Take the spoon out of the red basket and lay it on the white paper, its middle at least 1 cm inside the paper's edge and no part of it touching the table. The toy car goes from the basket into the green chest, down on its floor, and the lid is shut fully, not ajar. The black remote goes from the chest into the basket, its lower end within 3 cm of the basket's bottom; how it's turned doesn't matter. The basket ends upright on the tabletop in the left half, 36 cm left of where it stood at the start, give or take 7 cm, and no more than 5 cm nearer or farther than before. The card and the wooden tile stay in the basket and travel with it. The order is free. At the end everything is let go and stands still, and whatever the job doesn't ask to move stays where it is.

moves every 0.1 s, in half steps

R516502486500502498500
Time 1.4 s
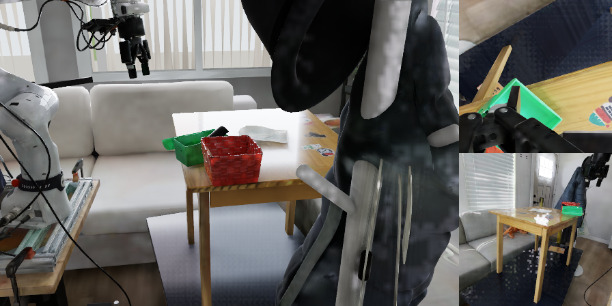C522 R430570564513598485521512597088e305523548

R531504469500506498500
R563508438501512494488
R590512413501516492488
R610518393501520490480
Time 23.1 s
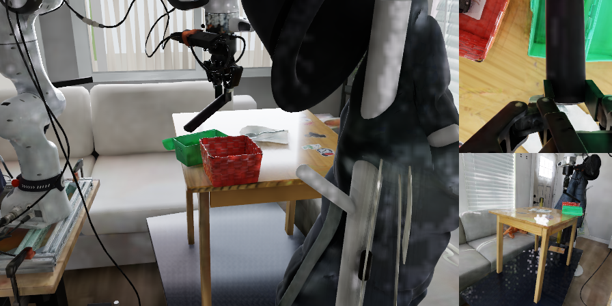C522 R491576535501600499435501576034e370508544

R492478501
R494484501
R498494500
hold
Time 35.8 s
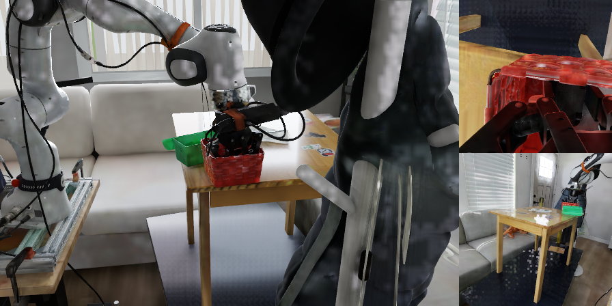C522 R502611490515599501407514465034e386514532

R495510508
R493494507
R489478505
R487456505
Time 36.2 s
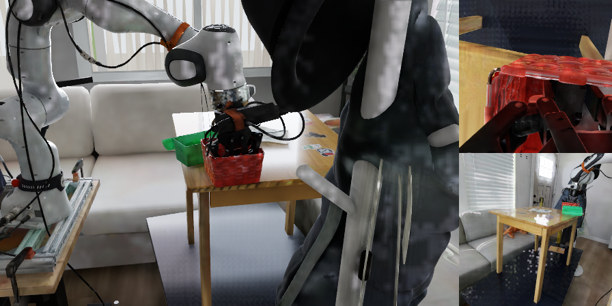C522 R502611490516599501407515465034e385514533

R484432502
R478402500
R474380499
R476370499
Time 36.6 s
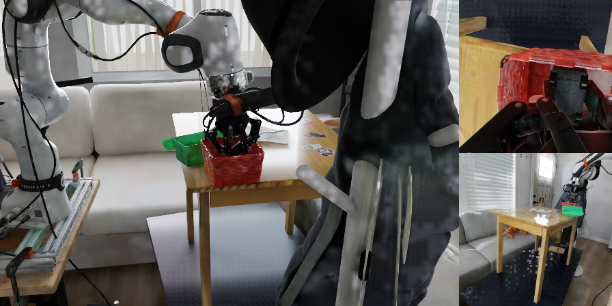C522 R501601489517599500408516465034e382512534

R478368500
R482390500
R486412501
R488444499
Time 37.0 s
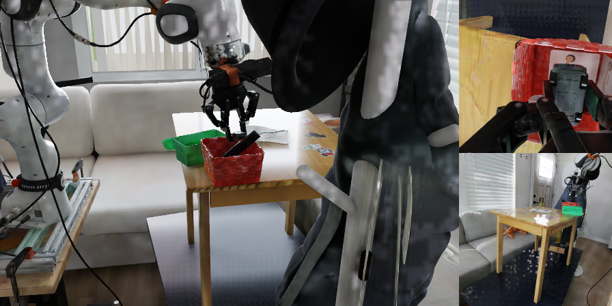C522 R500586489518598501408517465034e378511535

R490468499
R490480499
R490486499
R490484499
R490484499
R490484499
R490484497
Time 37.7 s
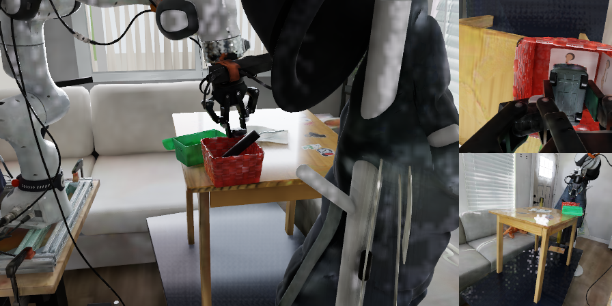C522 R500585490517599501408516465034e378511535

R490484497
R494486497
R494488499
R496490500
R496490500
R496490500
R496490500
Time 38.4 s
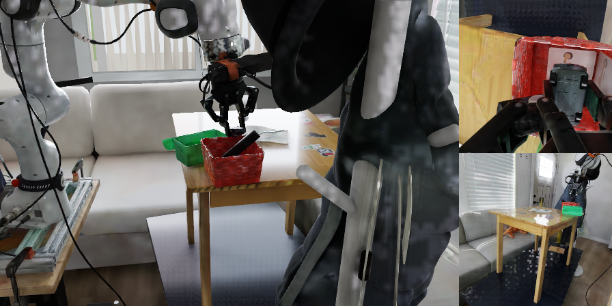C522 R499584489517599501408516465034e378511535

R496490500
R496492500
R498494500
hold
